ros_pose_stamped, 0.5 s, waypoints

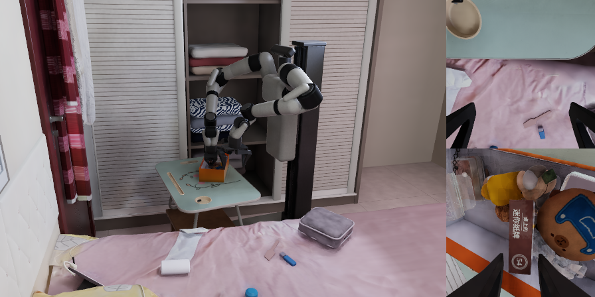R 317 -136 73, -12 -42 -90, 26 86 -44, 32. L 318 190 178, 4 3 -100, -100 -1 -4, 89. Camera 927 1695 851, -33 -88 -34, -94 35 0
right_pose: {position: {x: 0.3166, y: -0.1358, z: 0.0731}, orientation: {x: -0.143, y: -0.964, z: 0.221, w: 0.031}}
right_gripper: {position: 0.0323}
left_pose: {position: {x: 0.3177, y: 0.1903, z: 0.1785}, orientation: {x: -0.710, y: 0.703, z: -0.006, w: 0.023}}
left_gripper: {position: 0.0890}

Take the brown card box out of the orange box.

right_pose: {position: {x: 0.3147, y: -0.1351, z: 0.0671}, orientation: {x: -0.142, y: -0.965, z: 0.216, w: 0.029}}
right_gripper: {position: 0.0000}
